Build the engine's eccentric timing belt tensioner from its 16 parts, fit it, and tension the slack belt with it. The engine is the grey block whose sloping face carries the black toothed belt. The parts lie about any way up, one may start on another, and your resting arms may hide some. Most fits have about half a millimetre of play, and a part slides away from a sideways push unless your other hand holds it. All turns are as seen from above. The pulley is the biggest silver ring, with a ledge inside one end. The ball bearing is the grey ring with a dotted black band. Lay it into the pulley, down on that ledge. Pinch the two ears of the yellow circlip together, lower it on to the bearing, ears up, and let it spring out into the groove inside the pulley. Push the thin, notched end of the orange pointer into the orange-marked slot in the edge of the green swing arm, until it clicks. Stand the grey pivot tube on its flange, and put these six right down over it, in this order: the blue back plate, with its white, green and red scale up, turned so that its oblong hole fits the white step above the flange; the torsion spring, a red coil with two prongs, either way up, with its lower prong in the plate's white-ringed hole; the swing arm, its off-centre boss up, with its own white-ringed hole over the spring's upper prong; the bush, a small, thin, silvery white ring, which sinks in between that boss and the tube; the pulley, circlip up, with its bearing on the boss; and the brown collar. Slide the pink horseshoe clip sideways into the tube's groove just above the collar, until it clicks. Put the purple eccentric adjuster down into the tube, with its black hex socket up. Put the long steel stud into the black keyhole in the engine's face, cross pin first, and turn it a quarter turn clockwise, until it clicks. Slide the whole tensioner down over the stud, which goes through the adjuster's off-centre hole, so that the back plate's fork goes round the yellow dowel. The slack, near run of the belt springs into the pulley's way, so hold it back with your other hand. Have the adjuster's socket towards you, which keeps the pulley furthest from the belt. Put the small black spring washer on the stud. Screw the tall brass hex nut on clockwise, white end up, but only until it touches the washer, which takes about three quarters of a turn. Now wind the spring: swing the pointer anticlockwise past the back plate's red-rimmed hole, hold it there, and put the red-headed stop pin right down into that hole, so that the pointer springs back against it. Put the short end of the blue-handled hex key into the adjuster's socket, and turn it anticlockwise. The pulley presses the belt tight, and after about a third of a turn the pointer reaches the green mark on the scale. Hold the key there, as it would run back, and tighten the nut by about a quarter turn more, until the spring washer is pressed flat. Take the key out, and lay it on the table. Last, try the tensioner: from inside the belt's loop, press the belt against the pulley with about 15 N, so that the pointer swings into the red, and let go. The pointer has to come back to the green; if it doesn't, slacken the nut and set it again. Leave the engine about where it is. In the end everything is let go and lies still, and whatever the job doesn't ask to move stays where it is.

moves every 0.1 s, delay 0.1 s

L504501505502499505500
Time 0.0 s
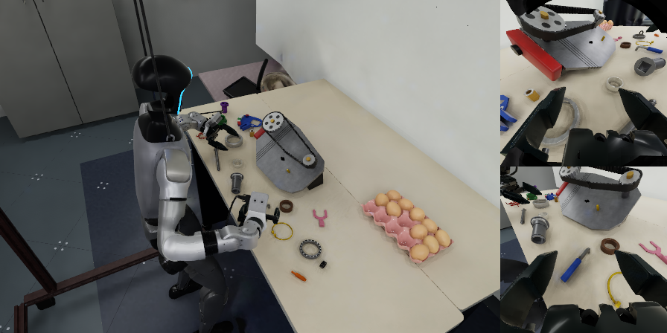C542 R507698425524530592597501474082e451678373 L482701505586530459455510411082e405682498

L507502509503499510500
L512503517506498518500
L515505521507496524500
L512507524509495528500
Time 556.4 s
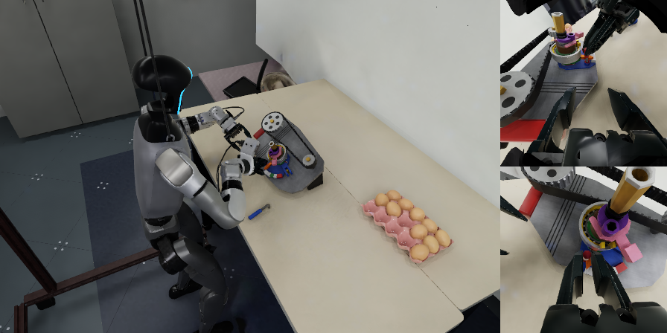C542 R511696475563535569577484438011e484679400 L497698494565539435425550456049e425683502

R500504497497500501490
R500504497
R500504497
R501504497
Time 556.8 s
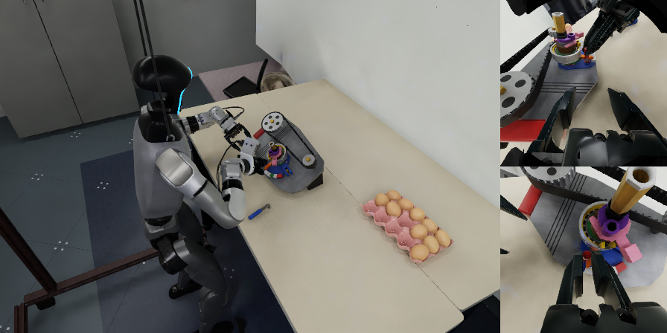C542 R511696474563537569577483438011e485678400 L497698494565539435425550456049e425683502

R500504497
R500504497
R500504497
R501504497
R501504497
R501504498
R500504498
R501504498
R501504498
R501504498
R501504498498500501514
R500504498498500501514
R500502499499500501510
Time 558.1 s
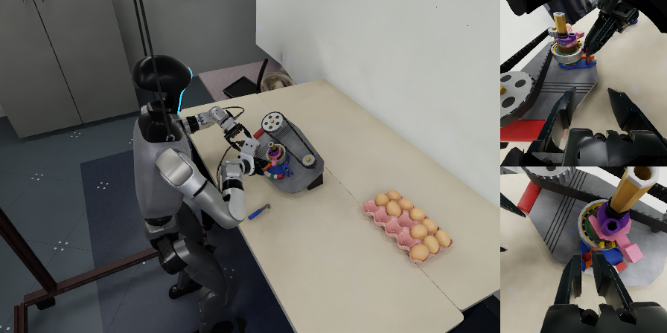C542 R511698473563539567577482438022e485678400 L497698494565539435425550456049e425683502

R498498501
R498498502
R498498502
R498498502
R498498502
R498498502
R498498502
R498498502
R498498502
R498498502
R499499501
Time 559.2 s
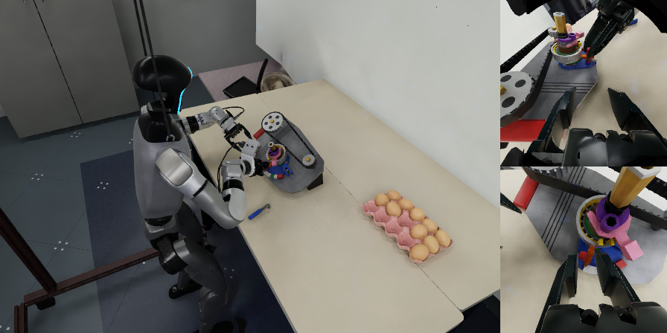C542 R511697474563539567577483439023e485678399 L497698494565539435425550456049e425683502

R499499501
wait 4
R495493499
R491487498
R490479493499498499505
R491473489498496498505
R502476486494487494500
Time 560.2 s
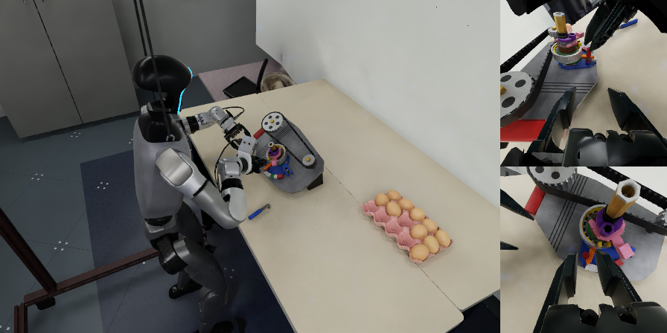C542 R508692472562539568578483439026e485676398 L497698494565539435425550456049e425683502

R510484485491479493500
R517490484490476492500
R516491487491476492500
R515492491494481492500
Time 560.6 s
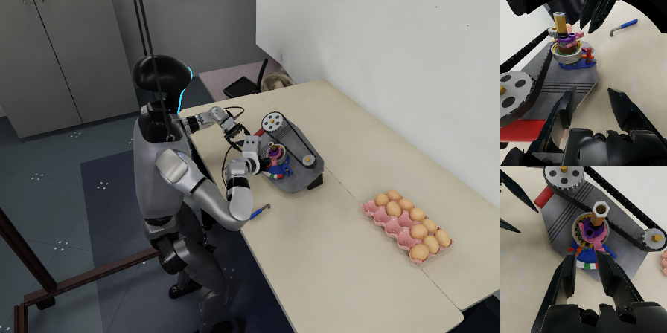C542 R511688466547543577588472462027e489665389 L497698494565539435425550456049e425683502

R514493492495485493500
R510495496498492496500
R508497498499498497500
R505498500
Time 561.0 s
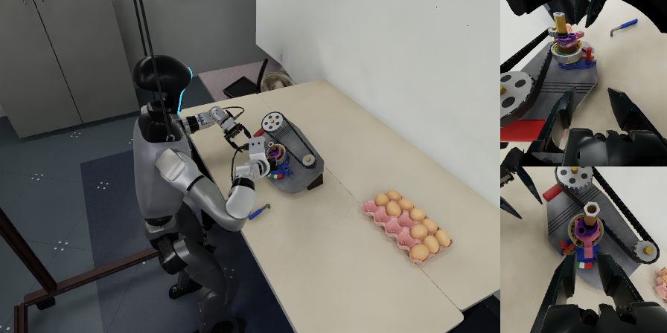C542 R514686463536545582592466479027e488659384 L497698494565539435425550456049e425683502

R505498499
R506498498
R505498498
R505498499
R505498498
R505498498
R505498499
R506498498
R506498498
R505498498
R506498498
R506498498
R505498498
R505498498
R508500499499500498500
R511502500498499498500
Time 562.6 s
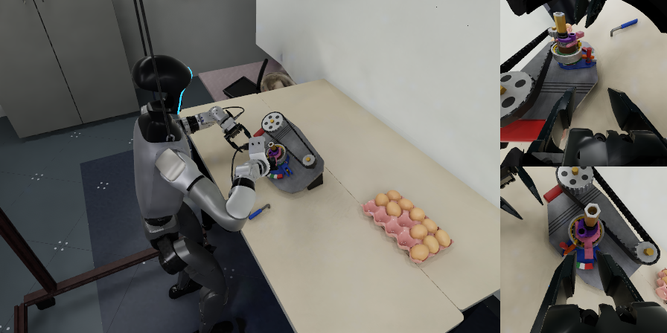C542 R514686464535545582592466479027e488659384 L497698494565539435425550456049e425683502

R513505501
R511506501
R510506501
R509505500
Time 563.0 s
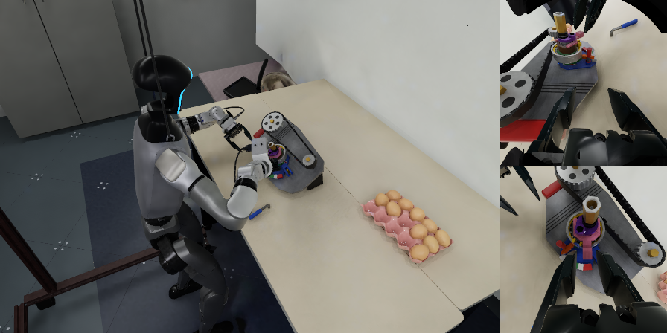C542 R516688465534545582592465481027e489660385 L497698494565539435425550456049e425683502

R507503499
R506501499
R505500498
R505500498
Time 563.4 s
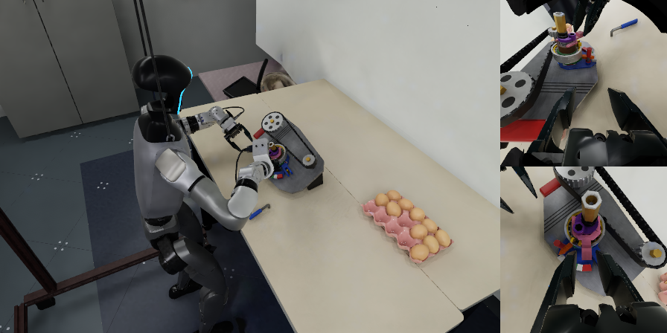C542 R517689465534545582592465481027e489661386 L497698494565539435425550456049e425683502

R505500498
R505500498
R505500498
R505500498
R505499498
R505500498
R505500498
R505499498
R505499498
R505499498
R505499498
R505499498500501499473
R504499498500501499473
R503499499500501499486
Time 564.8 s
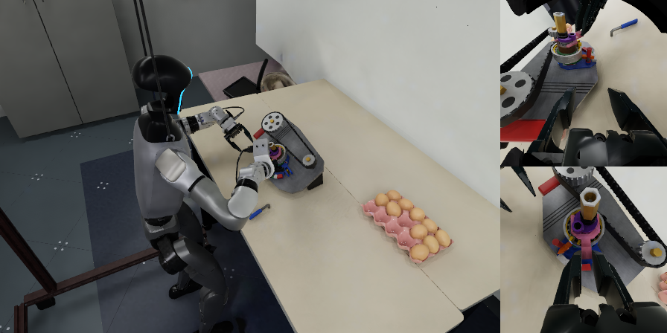C542 R517690465534546582592465481013e489661386 L497698494565539435425550456049e425683502

R503499499500501499487
R503499499500501499487
R503499499
R503499499
R503499499
R503499499
R502499499
R502499499
R502499499
R502499499
R502499499
R502499499
R502499499
R502499499
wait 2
R501499501
R501499502
R501498503
R501498505
R501498505
R500498506
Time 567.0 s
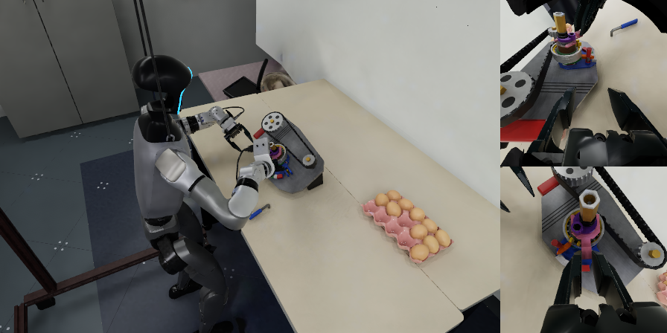C542 R518689465535546582591464481013e489661386 L497698494565539435425550456049e425683502

R500497506
R500497507
R500498506
R500497506
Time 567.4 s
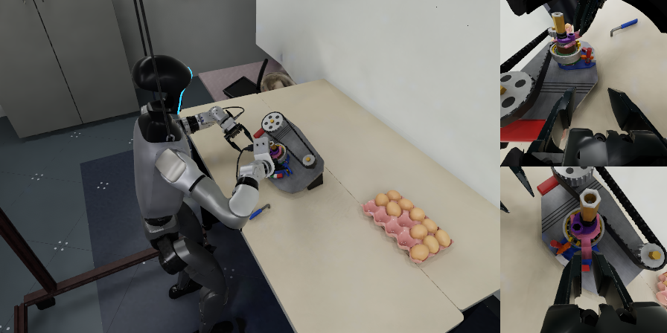C542 R518689466535547581591464481013e490661387 L497698494565539435425550456049e425683502

R500497506
R500497506
R500497506
R500497506
R500497506
R500497506
R500497506
R500497506
R500497506
R500497506
R500497506
R500497506
R500497506
R500497506
R500497506
R500498504502499500515
R499498502502499500515
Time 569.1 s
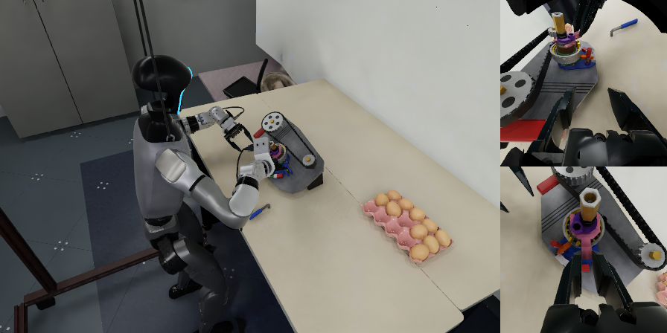C542 R518689466535547581591464481015e490661387 L497698494565539435425550456049e425683502

R498498502502499500511
R492501504501497502500
R492502504500497502500
R492503504500497502500
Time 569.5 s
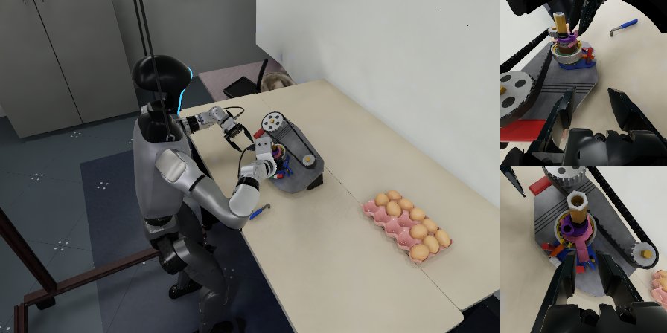C542 R520688465539545581590462478027e490661387 L497698494565539435425550456049e425683502

R492503504500497502500
R492502504500497502500
R491503504500497502500
R491503504500497502500
R492503504500497502500
R492503504500497503500
R492503504500497503500
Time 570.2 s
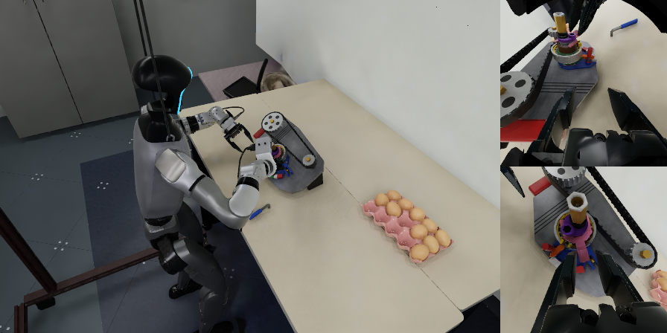C542 R520688465539544581590462478027e490661387 L497698494565539435425550456049e425683502

R492503504500497503500
R492503504500496503500
R491503504500496503500
R494502503500498502500
R495502503
R495502503
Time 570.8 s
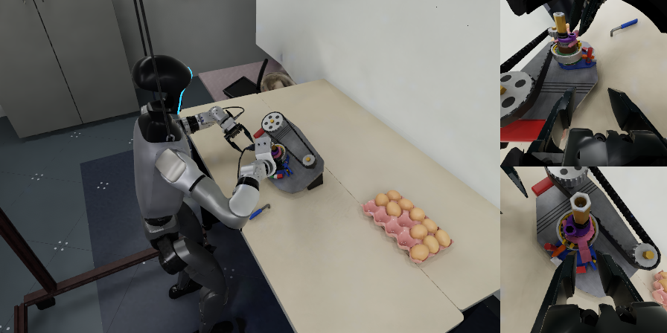C542 R520688465538545581590462479027e490661387 L497698494565539435425550456049e425683502

R494502503
R494501503
R494502503500497501500
R494502503500497502500
R494502503500498502500
R495502502
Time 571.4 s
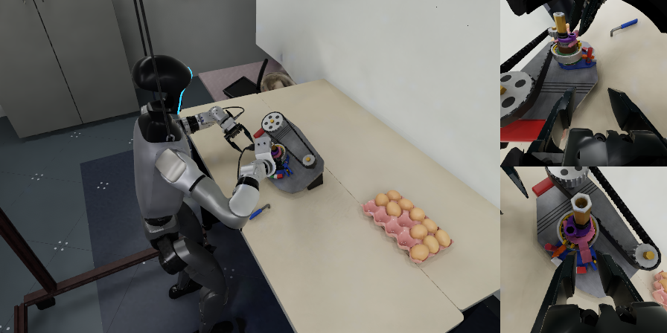C542 R519688466537545581590463479027e490661387 L497698494565539435425550456049e425683502

R495502502
R494501503
R495501503
R491493500 L503500496502500505482
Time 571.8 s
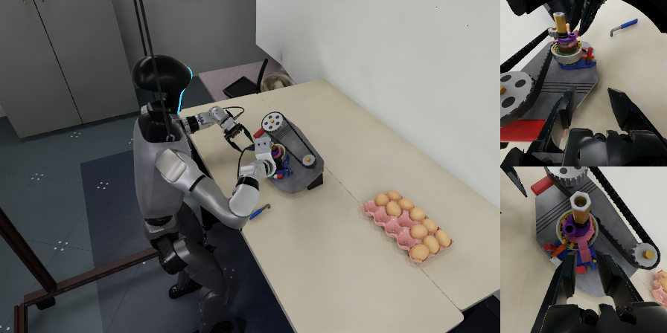C542 R520688465538545581590462479027e490660387 L497698494565539435425550456049e425683502

R488485498 L505500491505501510482
R484484491503502509500 L510498485512499517490
R483489486506508517500 L513497481516497521500
R482500478507513525500 L516489481519489519500
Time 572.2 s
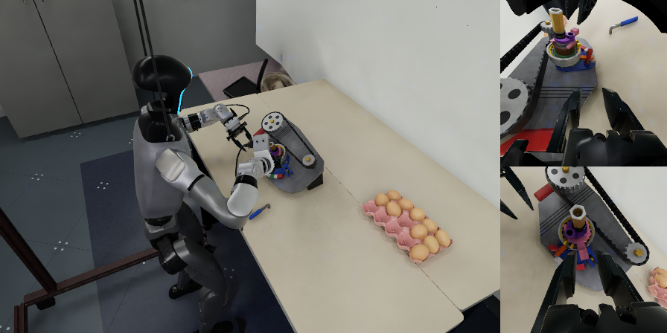C542 R517684461539546580591469473027e488658383 L500696489557556440418542461032e430681504

R482508473507516528500 L516484482520483516500
R481515467507518528500 L515474484515475506500
R480517465507519528500 L514467485509471498500
R479521461506520526500 L510467487500472491500
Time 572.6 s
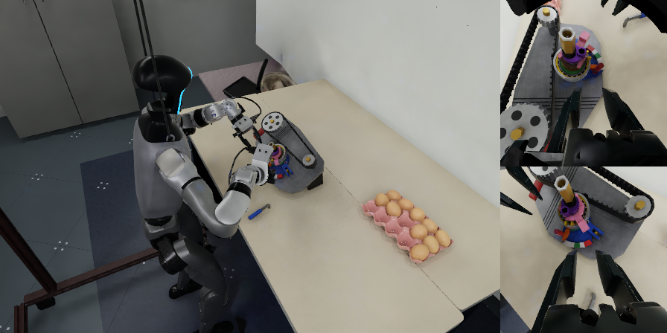C542 R512690448542555572586501450027e481653375 L506687482562571466424542451032e442677504

R478523458505521525500 L508467490494475487500
R479524461504519520500 L504475492492482488500
R481521467503516516500 L504478495493486490500
R486516478503511511500 L502488499496492494500
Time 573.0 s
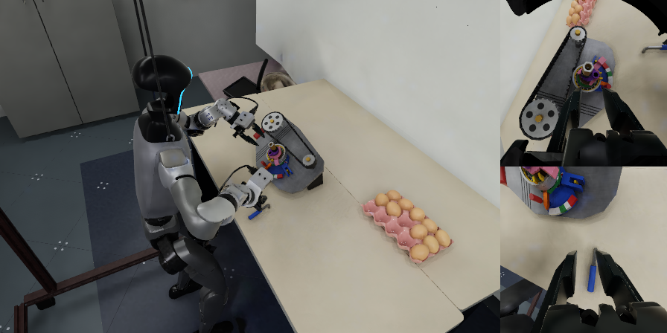C542 R506699432544565562570519431027e473646368 L508678479575561476441546433032e449676501

R488514483502509509500e492496496 L502494501498496496500
R492509493503505506500e494503496 L502497502500498498500
R495504498502502503500 L502496501
R498501501 L502496502
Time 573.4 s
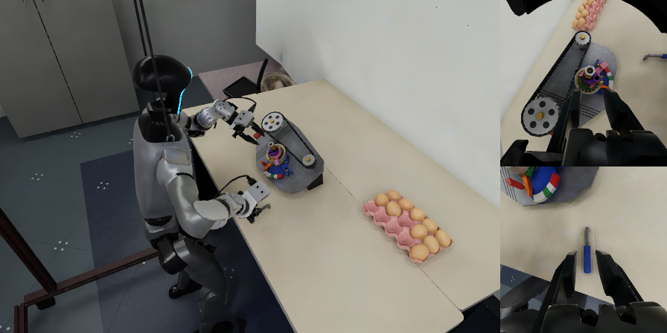C542 R504703427544568558561525425027e470643367 L508677478578558477445546430032e450676500

R495503500 L502497502
R495503500 L502497502
R495504500501500503500 L502497502
R494504500501500503500 L502497502
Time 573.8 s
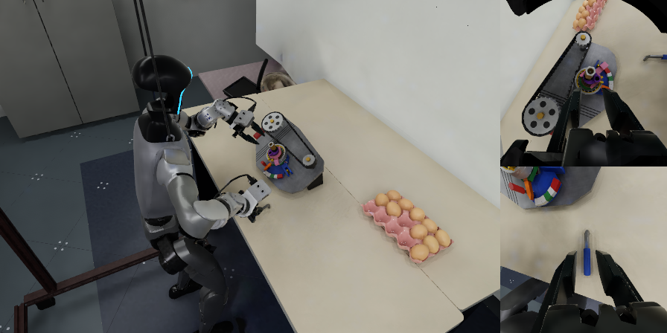C542 R504702427545567559561525425027e470643367 L508676478578558477446546430032e450675500

R494504499500500503500 L502497502
R494504499500500503500 L502498501
R494504500500500503500
R494504500501500503500
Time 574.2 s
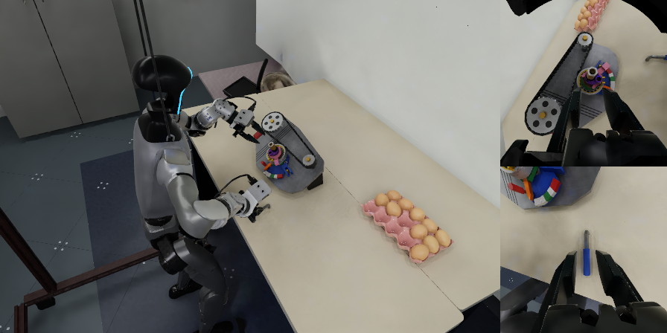C542 R504702427545567558561524424027e470643367 L508676478579557478447547429032e450675500

R493504500501499503500
R493504500501499504500
R494504500500500503500
R494504499500500503500
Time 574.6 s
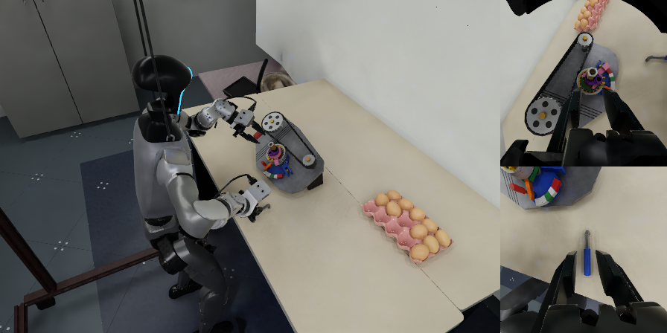C542 R504702427545567559561525425027e470643367 L508676478579557479447547429032e451675500

R494504499500500503500
R493504500501500503500
R494504500501500503500
R493504500501500503500
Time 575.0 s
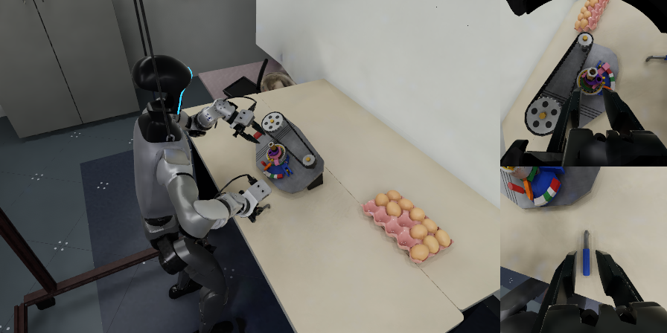C542 R504702427545567558561524425027e470643367 L509676478579557479447547429032e451675500

R493505500501500504500
R493505500501500504500
R492508500501499504500
R492512500500499503500
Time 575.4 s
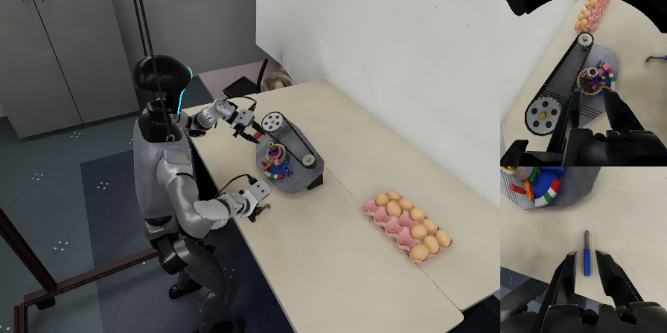C542 R504702427545567559561525425027e470644367 L509676478579557479447547429032e451675500

R492515500500499503500
R491516499500499503500
R491513498499499503500
R492508499499499503500
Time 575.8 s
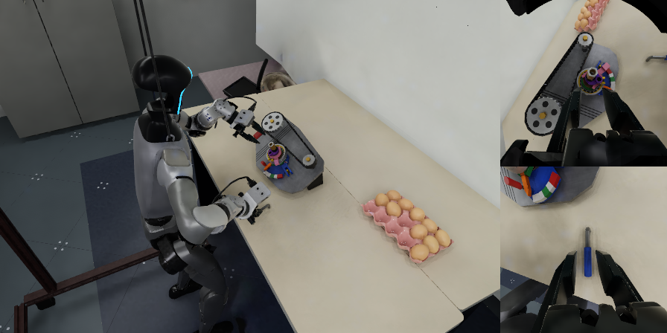C542 R504705427545567559561526425027e469648366 L509676478579557479447547429032e451675500

R493506499500499503500
R493505500500500503500
R493505500501500503500
R492505500500500504500
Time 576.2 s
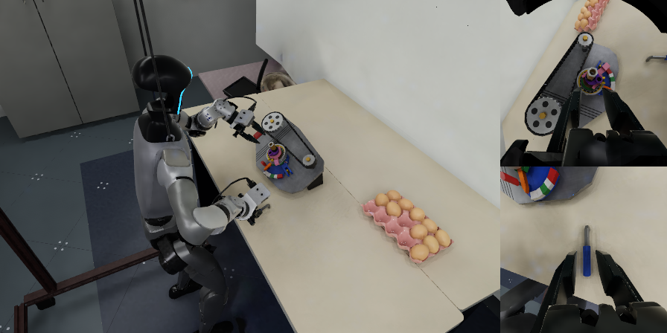C542 R504706427545567559561525425027e469648366 L509676478579557479447547429032e451675500

R492504500501499504500
R492505500501499504500
R492504500501499503500
R493504500500500503500
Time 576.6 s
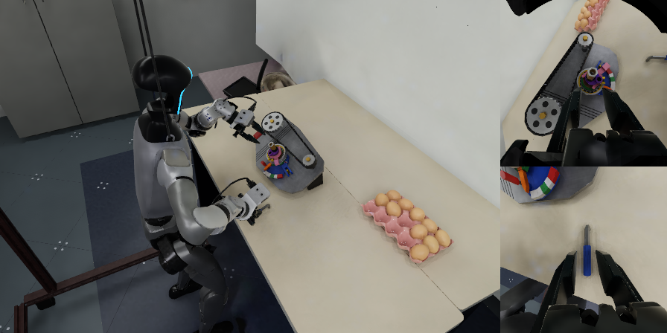C542 R504706427545567559562525425027e469648366 L509676478579557479447547429031e451675500

R493504500500500503500
R492504500500500503500
R492504501501499504500
R492504501501499504500
